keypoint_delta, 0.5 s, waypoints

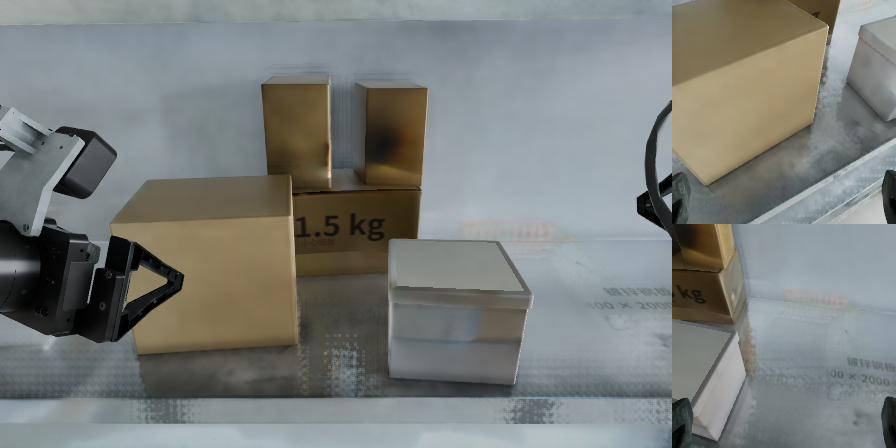R 299 139 365, -18 36 92, 98 -1 19, 98. L -177 188 348, 43 43 80, 88 0 -48, 98. Camera 369, 0 40 92, 100 1 0

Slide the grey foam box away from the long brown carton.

R484512511483459501479459516 L566541515521465489532469508
